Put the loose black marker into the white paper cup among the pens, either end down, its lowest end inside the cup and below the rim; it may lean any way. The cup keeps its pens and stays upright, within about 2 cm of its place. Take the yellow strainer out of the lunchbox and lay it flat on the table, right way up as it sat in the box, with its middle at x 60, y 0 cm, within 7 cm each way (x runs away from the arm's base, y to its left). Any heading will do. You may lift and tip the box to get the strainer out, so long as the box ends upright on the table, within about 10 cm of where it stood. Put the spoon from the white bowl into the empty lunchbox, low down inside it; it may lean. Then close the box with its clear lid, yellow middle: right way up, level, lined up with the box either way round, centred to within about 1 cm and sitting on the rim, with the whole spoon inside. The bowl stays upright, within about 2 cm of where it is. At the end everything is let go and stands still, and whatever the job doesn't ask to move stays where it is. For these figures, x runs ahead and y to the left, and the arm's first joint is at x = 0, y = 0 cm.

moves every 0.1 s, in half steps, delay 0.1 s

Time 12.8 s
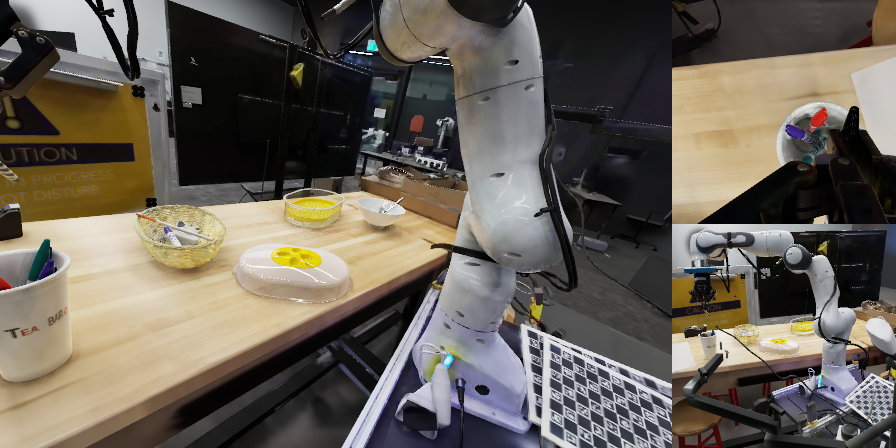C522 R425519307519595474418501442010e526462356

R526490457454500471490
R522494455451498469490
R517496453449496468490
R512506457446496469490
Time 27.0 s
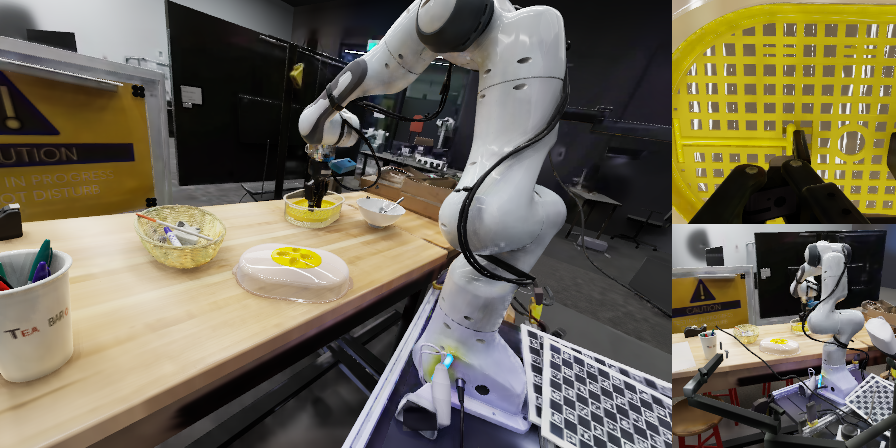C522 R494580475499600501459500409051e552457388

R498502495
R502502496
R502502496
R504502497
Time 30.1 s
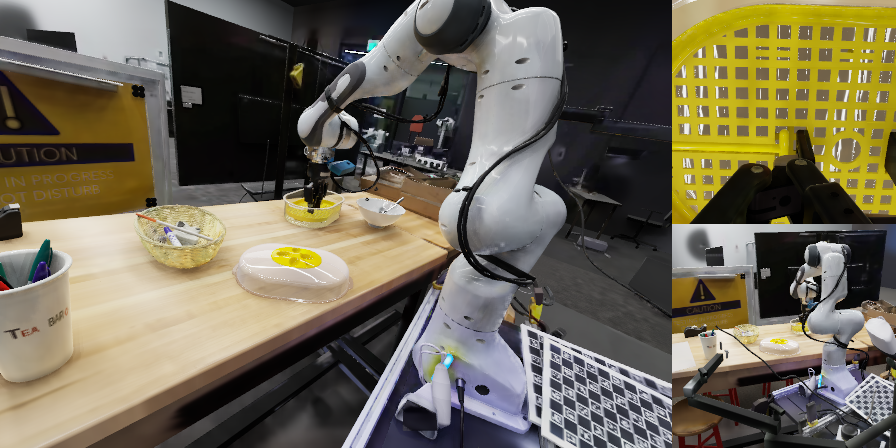C522 R494582474500600500460500408047e552458388

R500506500
R500506500
R500506500
R500506500
R500486500
R500464500
R500440500
R501416498
R504396493
R505384489
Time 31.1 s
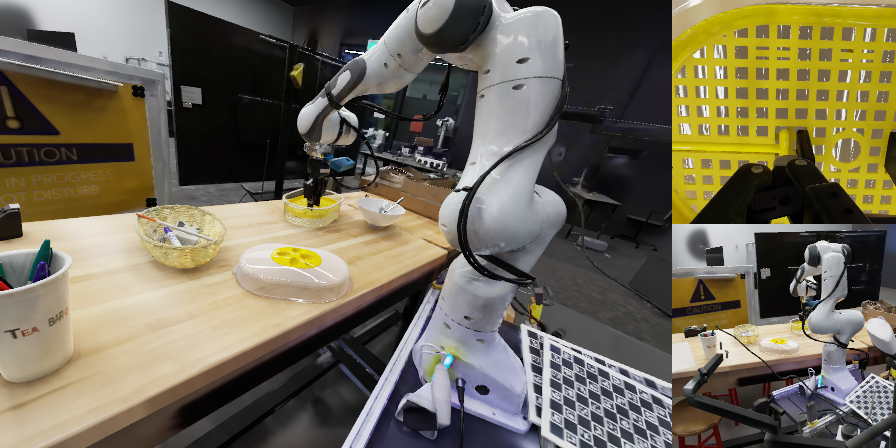C522 R493578476500600500460500408046e552457388

R499380479498496499490
R494380472498494499490
R477392457498486499490
R460402445498480499490
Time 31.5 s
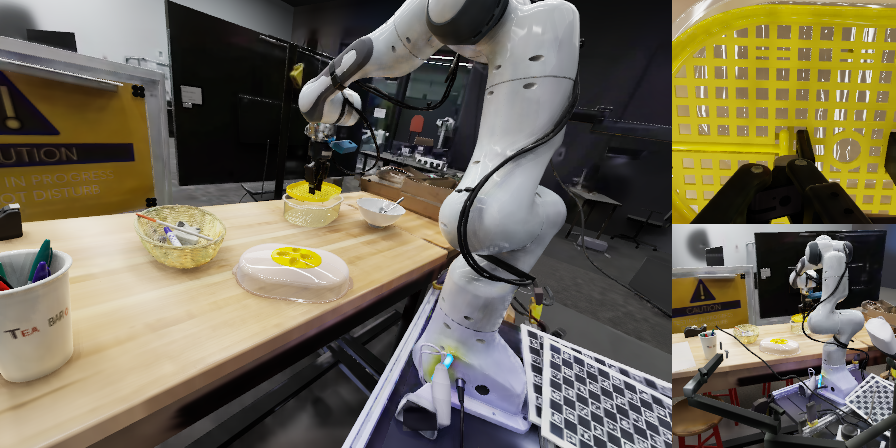C522 R492564476500600501462501407046e554454383

R445422430498472499490
R438436422498466499490
R449450432496470498490
R449462432496466498490
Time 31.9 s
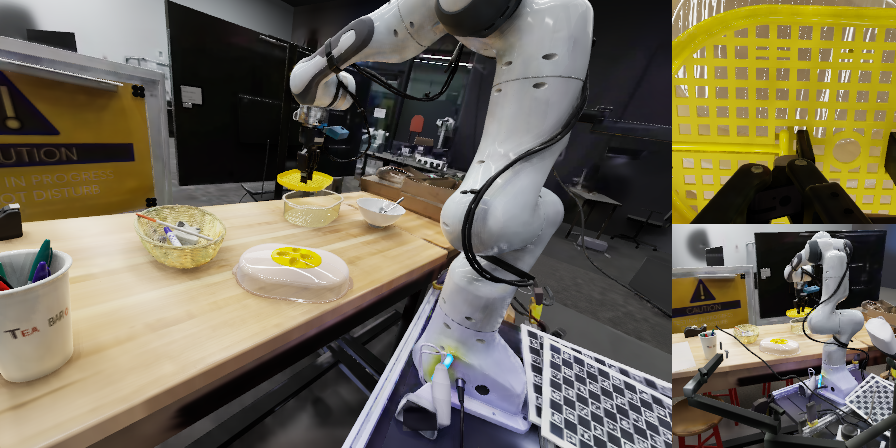C522 R483555469499600501475501403046e555453379

R447468431499462497490
R456472440499468497490
R453478437499462497490
R452482436499456497490
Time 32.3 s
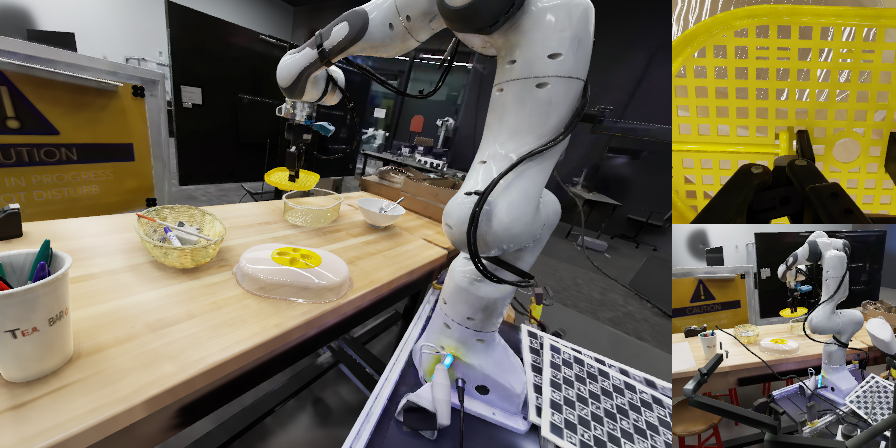C522 R474554460499600500493500400046e553453377

R452488436499450497490
R452494436499448497490
R449504432499448497490
R447510431501448498490
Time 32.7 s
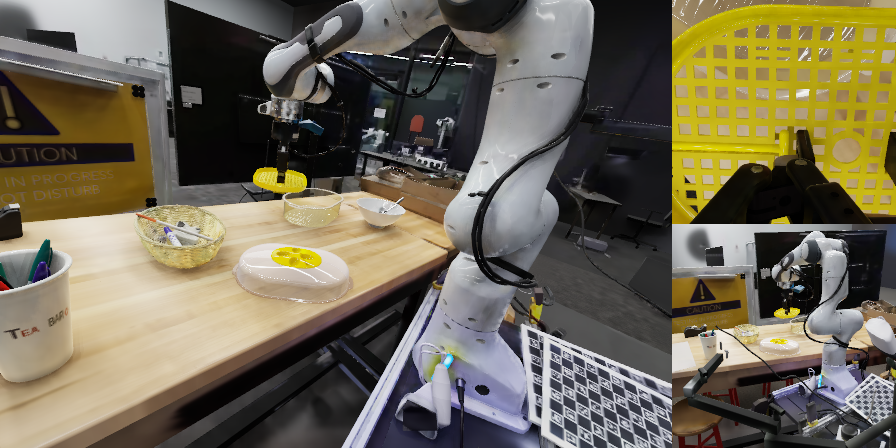C522 R465555452499600500518500402046e551453376

R446524433501454498490
R445534435503462499490
R456534445503472499490
R463544453503480499490
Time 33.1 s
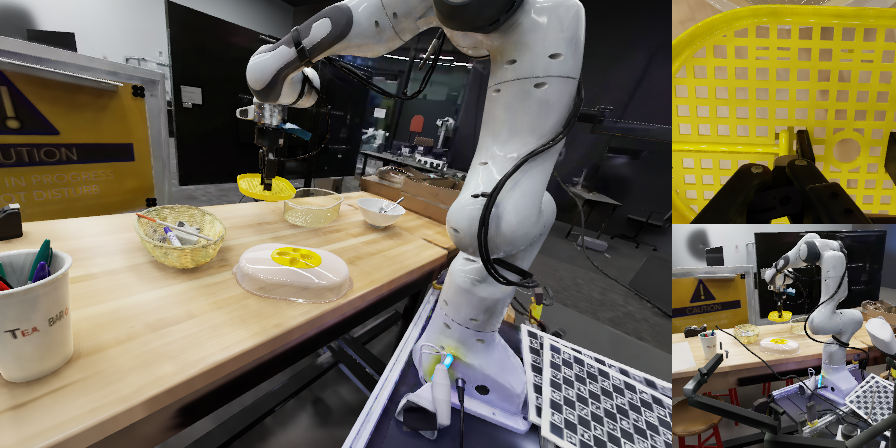C522 R457560442500600499539499408046e548454376

R469554460502484501490
R474550467502488501490
R482550473502490501490
R487544480502494501490
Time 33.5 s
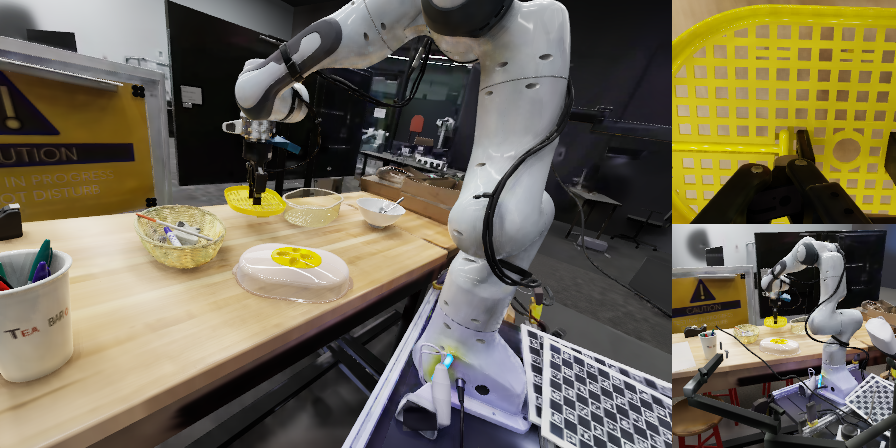C522 R451570437500600499547499412046e544456378

R492538485
R494530486503496499490
R497514487
R498508490
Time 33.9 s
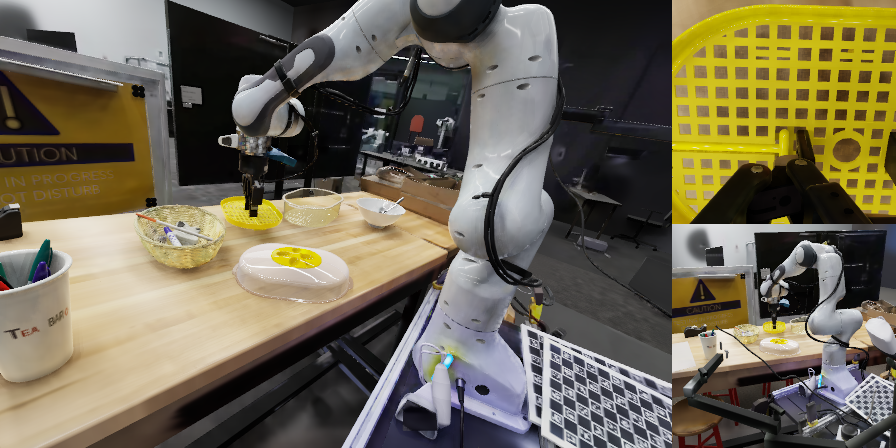C522 R450578435500600499549499413046e541458380

R498504490
R500504491
R502502492
R502504492
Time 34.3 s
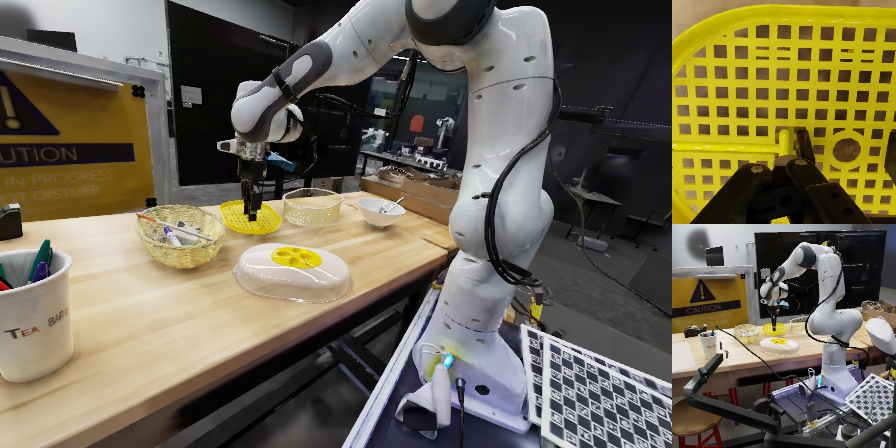C522 R450581435500600499550499413046e540459382

R501504494
R501504494
R501500494502502501514
R502500492502502501505
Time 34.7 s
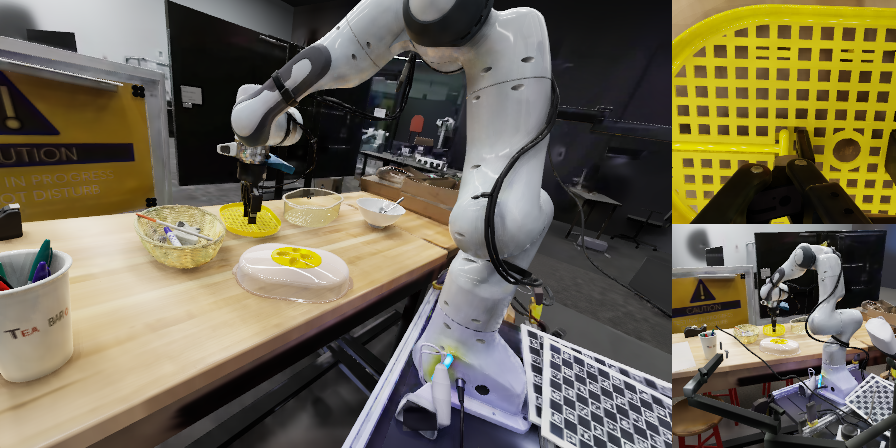C522 R449583435500600499550499414047e540460382

R502500492
R504498493
R504502491
R504500491
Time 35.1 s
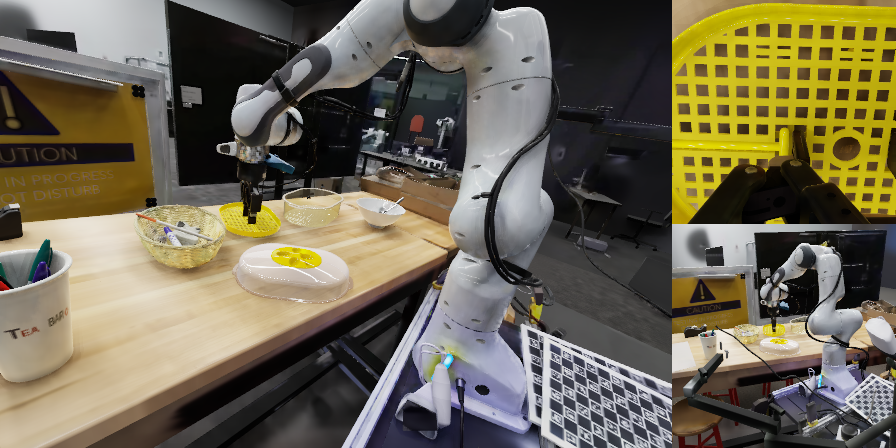C522 R449582435499600499550500414051e540459382

R504500491
R504500491
R504500491
R504500491
R504500491
R504500491
R504500491
R504500491
R504500491
R504500491
R504500491
R504500491
R504500491
R506478492
R508456493
R538436505
R567418518501504498500
R605402532500504496490
R632394536501504494490
R629404528501504494493
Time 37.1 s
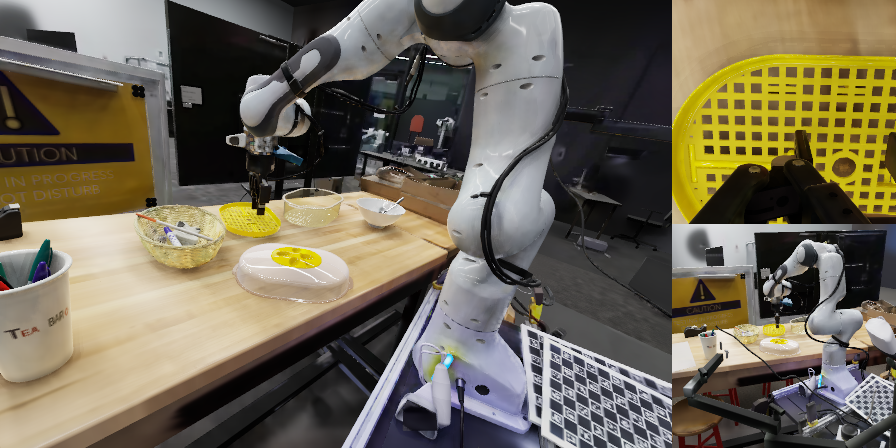C522 R456575441501600502549501413045e545457379

R619416517502502492500
R606428506502502492500
R575448493499500493500
R579460499504500488500
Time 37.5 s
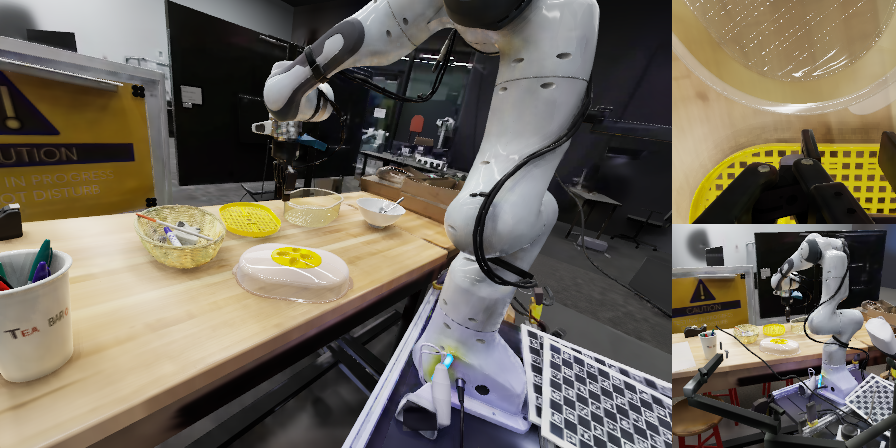C522 R472565447504600504548501412041e552452374

R586470507506500483500
R593474515508502479500
R600476523510502480500
R604476525510504480500
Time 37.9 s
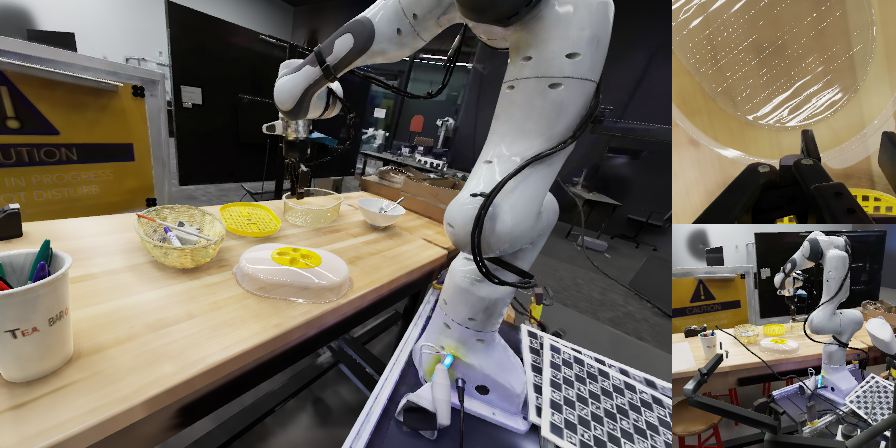C522 R482563451512599507549500413041e555451372

R607478527510504480500
R588476517507504486500
R586476516508504488500
R589474518508504488500
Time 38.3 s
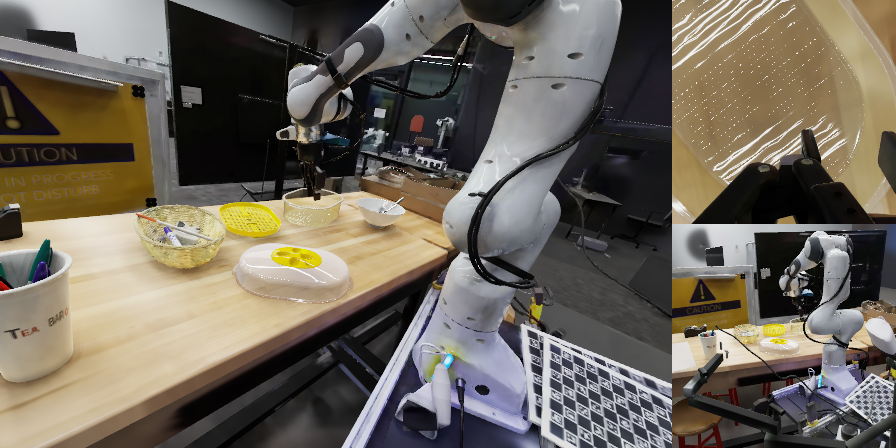C522 R494564457520597511548500413041e557450371

R600472523509504487500
R584474515505502489500
R585472518505502489500
R589472519505500489500
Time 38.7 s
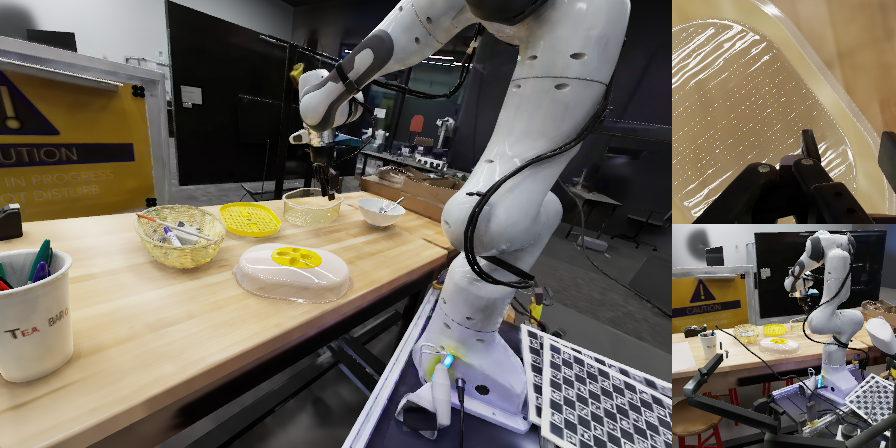C522 R506563462525596513547500412041e560449370

R598470524505500489500
R583472517504500491500
R583470517505500494500
R584470519505500494500
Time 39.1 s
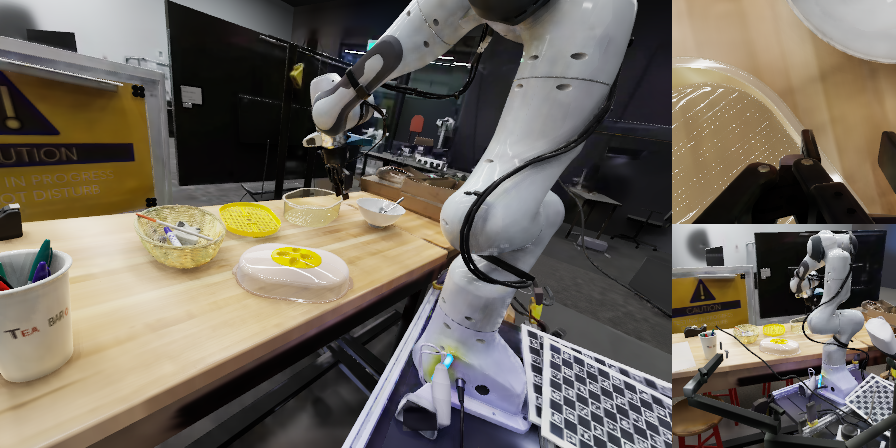C522 R517562467530594515547499412041e562449370

R593470524505500494500
R578472519504500496500
R577472520506500496500
R581470522506498496500
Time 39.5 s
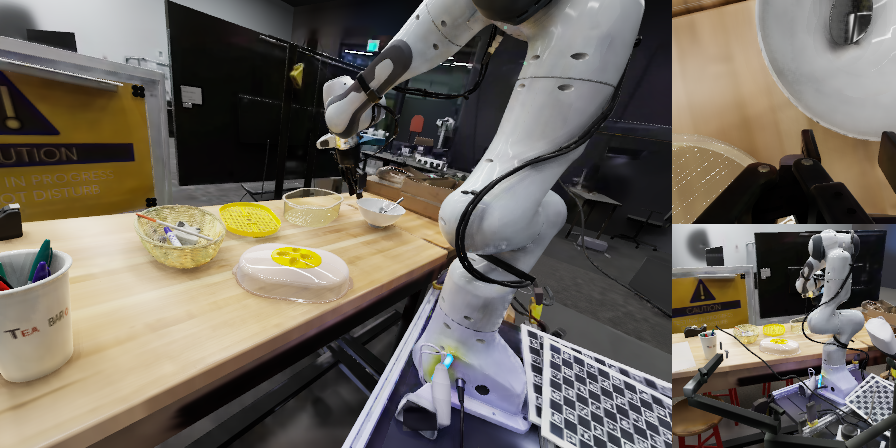C522 R529561472534592516546499411041e564448369

R588470526507498495500
R573472519504498496500
R575470519
R578470523504498497500
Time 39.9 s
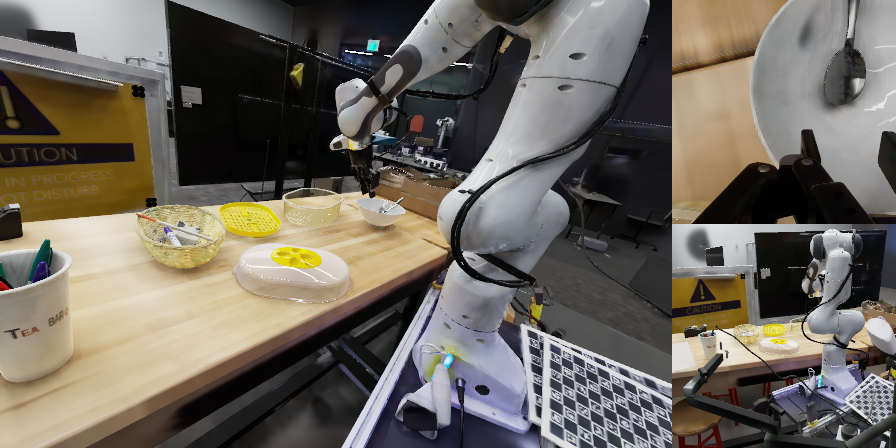C522 R540560477537591518547499412041e566448369

R587468527506500496500
R574470521506500496500
R569472519
R562474515505498498500
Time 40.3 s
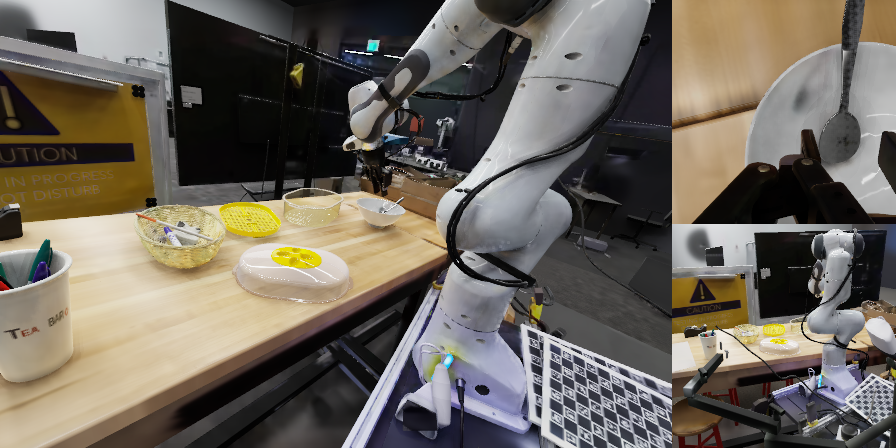C522 R551558482540590519547499411041e568448369

R558474513
R553474511
R546474507503500499500
R537476503
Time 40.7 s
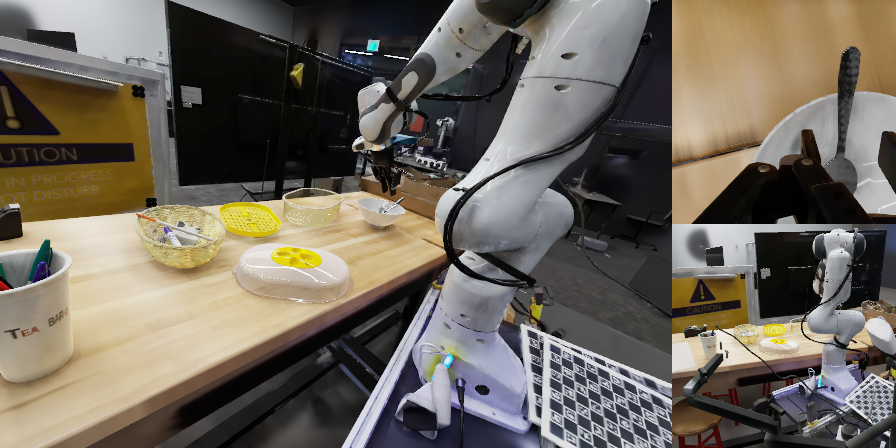C522 R559557485541589520547499412041e569448370

R529478501
R525480504
R523484503
R525486504504498500500
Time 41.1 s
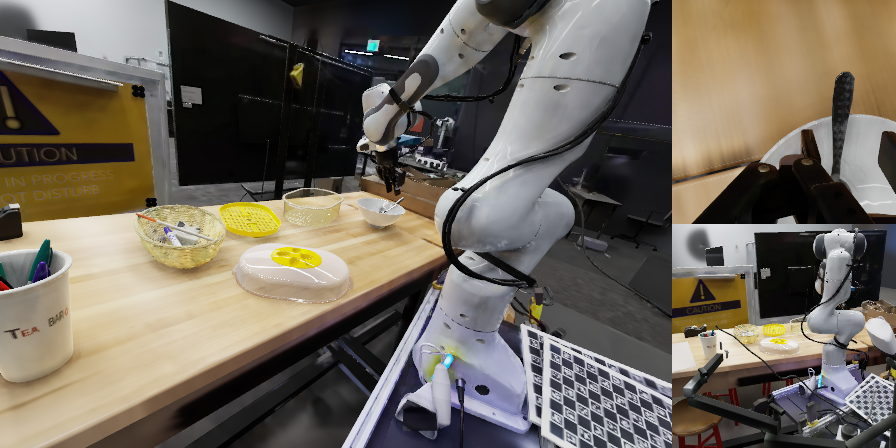C522 R563557486541589520547499412041e569448370

R525488504
R521490502
R516488499
R513488497
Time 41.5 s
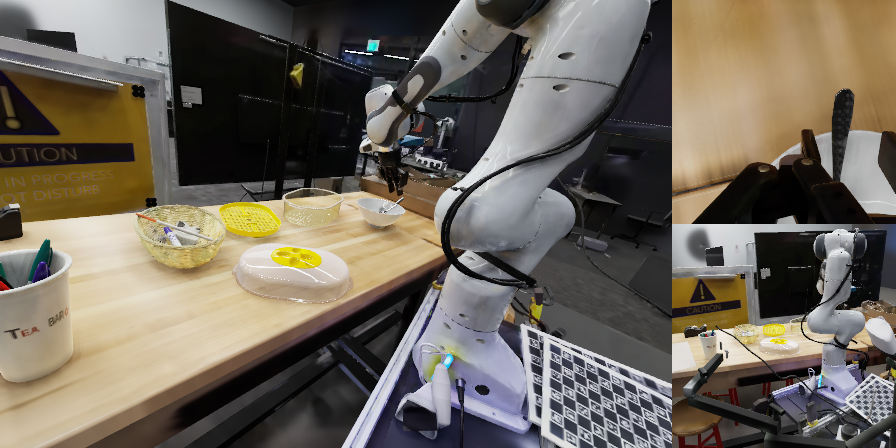C522 R565557488542588522547499412041e570448370

R508488497
R508488497
R508488497
R509488496
R507488495
R505488494
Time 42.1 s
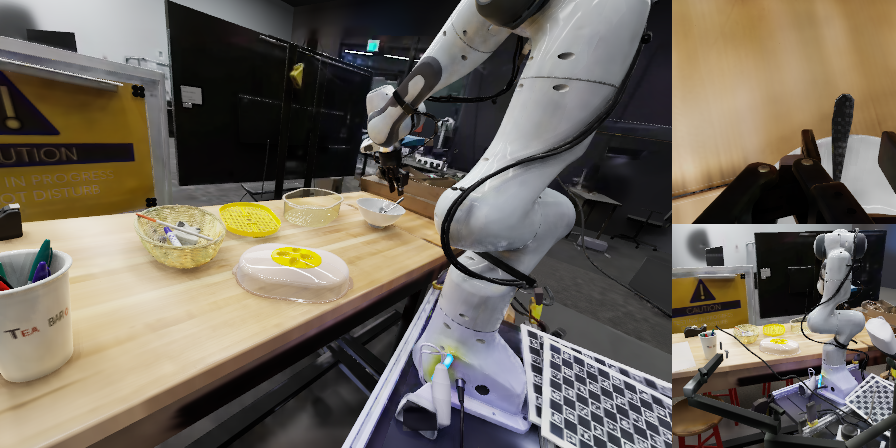C522 R566557488541588522547500412041e570448370

R503490495
R501492494
R500496496
hold
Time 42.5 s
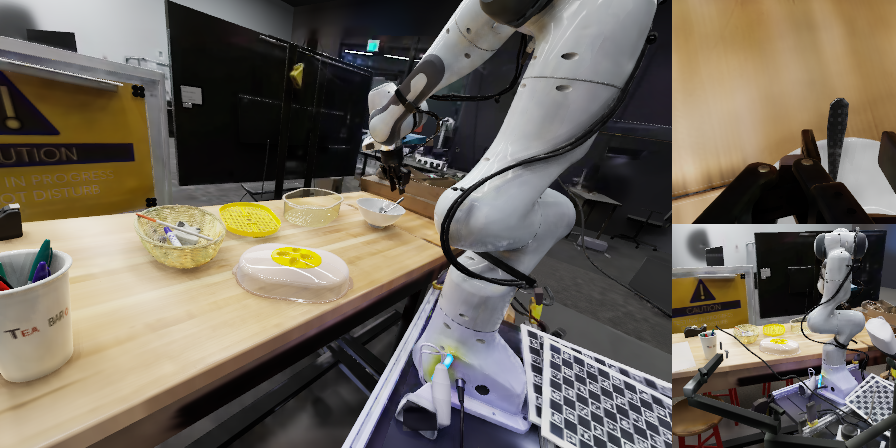C522 R566555487541588523547500412041e571448368

hold
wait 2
R507514508
R514526512
R516526512
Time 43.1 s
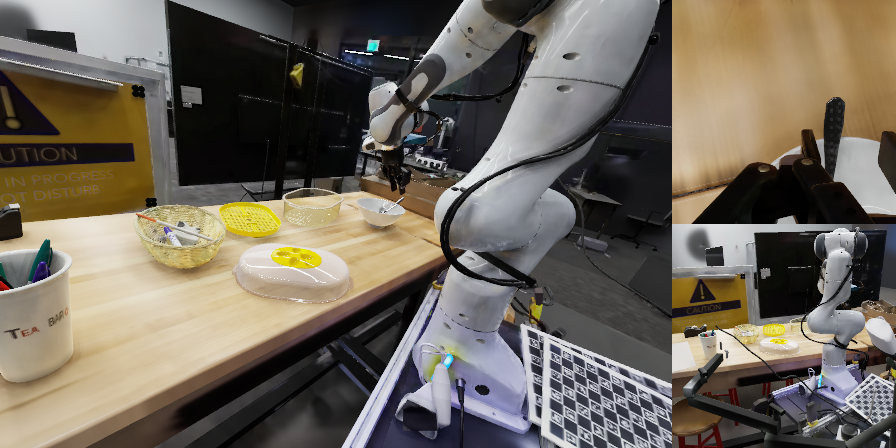C522 R567555487541588523548500412041e571447368

R515532514498498499500
R512532517
R510530516
R508528515
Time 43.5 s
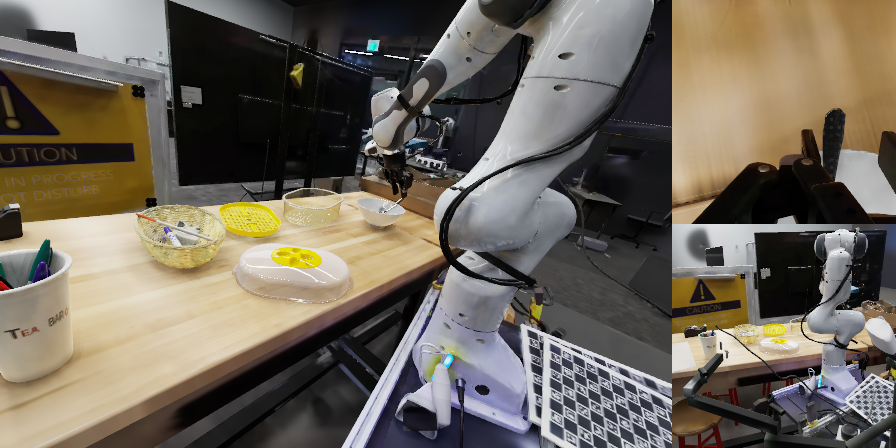C522 R569559488541588523548500412041e571448369

R508526515
R506522514
R506522514
R507522513
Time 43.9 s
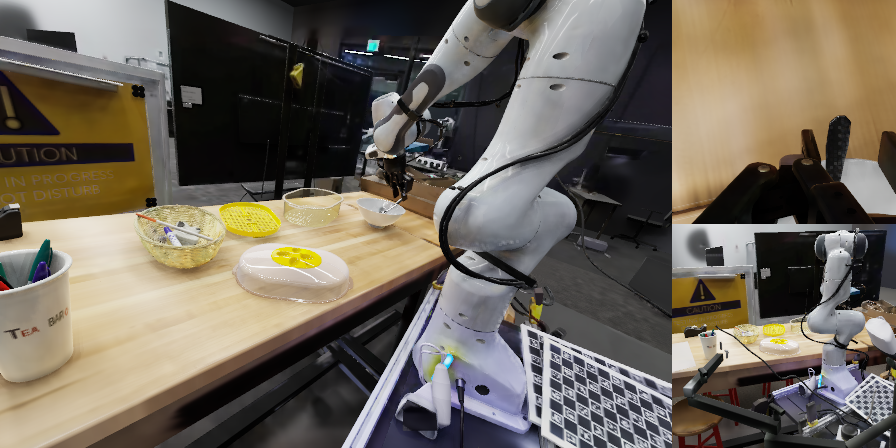C522 R570561489541588523549500413041e570448371

R505522512
R504518511
R502514510
R500510509502500501460
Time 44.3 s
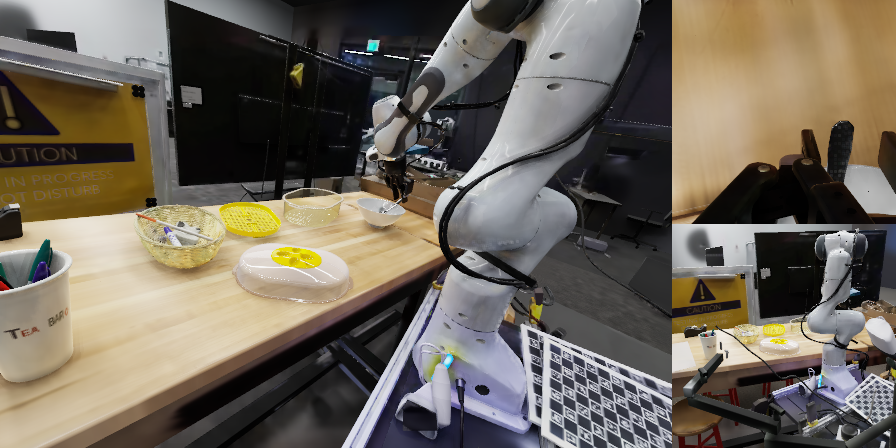C522 R571563489541588522549499413041e570448372

R500508509502500501460
R501506507500502500461
R500506504500502500470
R499502506501502498479
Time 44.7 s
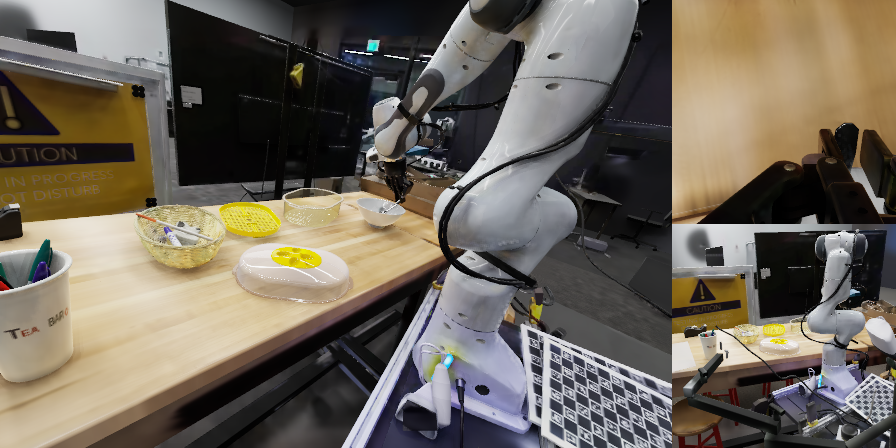C522 R571564489541589523549500413017e570449373

R499500506501502498486
R499500506501502498486
R497500505500502500486
R498500504
hold
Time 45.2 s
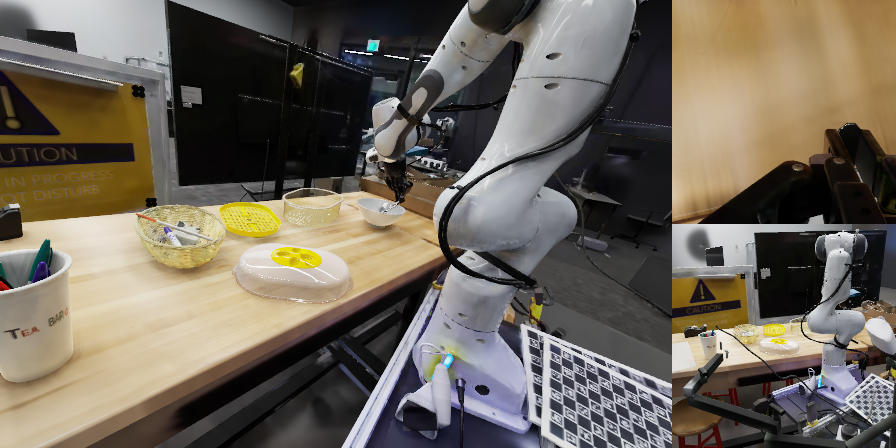C522 R571564490541588523549500413014e570449374

hold
hold
hold
hold
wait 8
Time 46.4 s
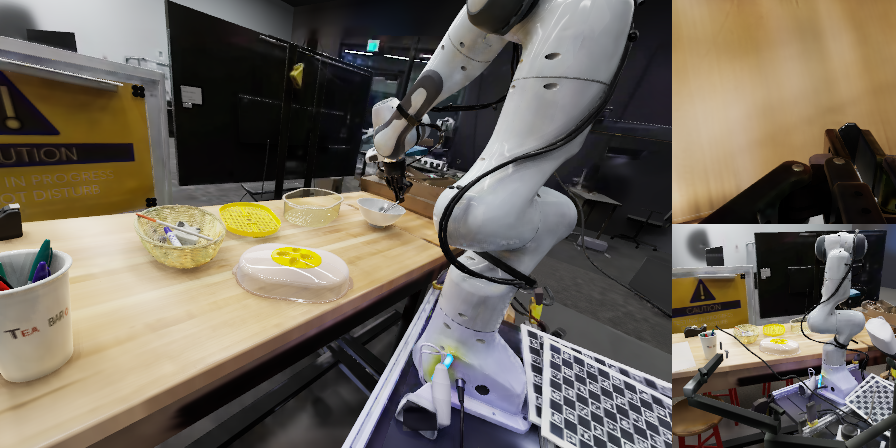C522 R571564490541588523549500413014e569449374

R495480493498504504490
R491460491496508507490
R478438482494518517490
R465422471490526524490
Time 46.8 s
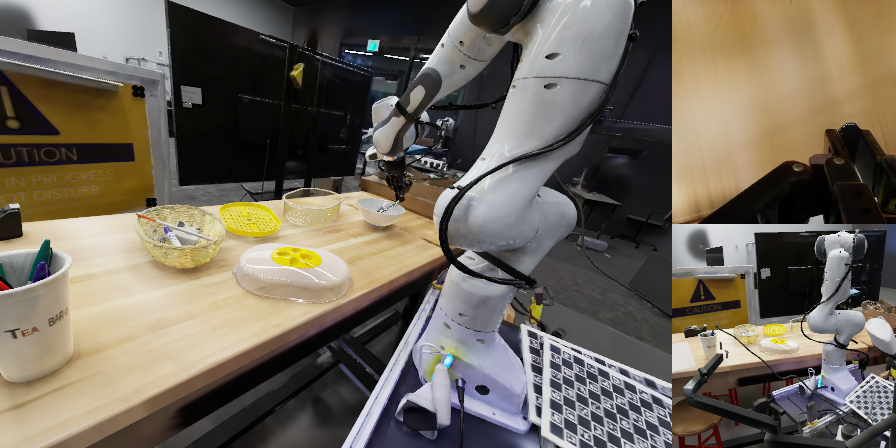C522 R571562490540589520545499411014e570449374

R452418465490530529490
R444420463490534529490
R439434465493536528490
R436444466496540527490
